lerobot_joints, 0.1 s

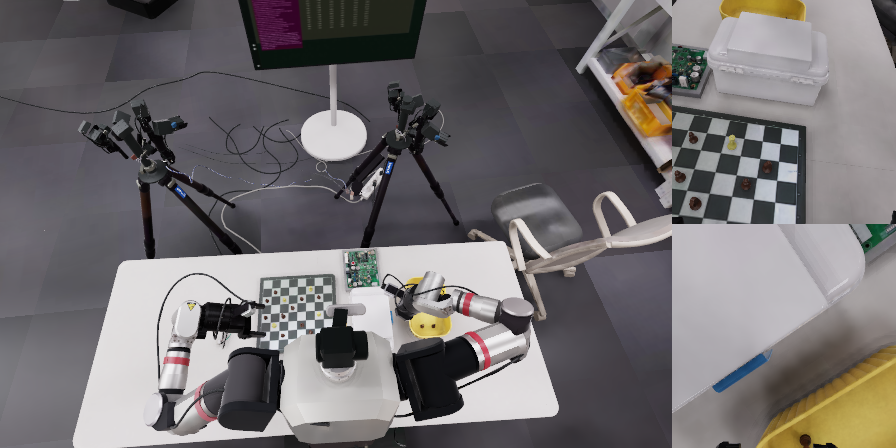R joints -41 -84 56 -125 119 -53 93, 259 -260 183, 10 16 -98, 82 -58 -1, 30. L joints 4 51 17 -108 -69 -87 -11, 215 249 293, 1 -85 -53, -98 -10 15, 86. Camera -90 7 1497, 48 -2 -88, -6 -100 -1
{"right_j1.pos": -40.5, "right_j2.pos": -84.1, "right_j3.pos": 56.3, "right_j4.pos": -124.5, "right_j5.pos": 118.7, "right_j6.pos": -52.9, "right_j7.pos": 93.2, "right_grip.pos": 35, "left_j1.pos": 3.8, "left_j2.pos": 50.7, "left_j3.pos": 16.9, "left_j4.pos": -108.2, "left_j5.pos": -68.6, "left_j6.pos": -87.5, "left_j7.pos": -10.8, "left_grip.pos": 100}

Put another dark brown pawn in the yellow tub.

{"right_j1.pos": -45.1, "right_j2.pos": -73.5, "right_j3.pos": 53.7, "right_j4.pos": -126.1, "right_j5.pos": 122.7, "right_j6.pos": -62.5, "right_j7.pos": 99.6, "right_grip.pos": 35, "left_j1.pos": 3.8, "left_j2.pos": 50.7, "left_j3.pos": 16.9, "left_j4.pos": -108.2, "left_j5.pos": -68.6, "left_j6.pos": -87.5, "left_j7.pos": -10.8, "left_grip.pos": 100}
